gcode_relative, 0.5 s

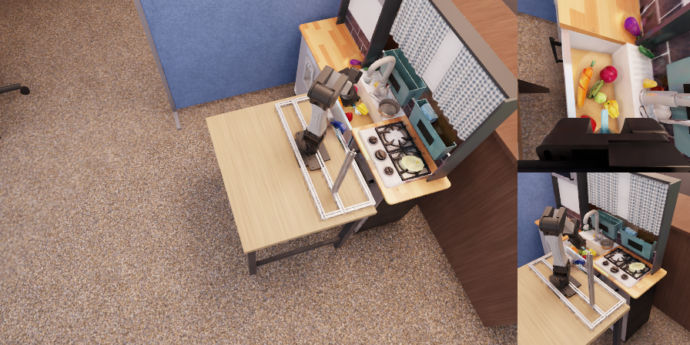R 276 166 156, 48 36 -80, 88 -11 47, 12. Camera -442 -696 1454, 13 44 -89, 96 -29 0

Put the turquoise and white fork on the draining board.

G91 G1 X22.7 Y49.6 Z0.2 A1.3 B1.4 C1.0 S0.0
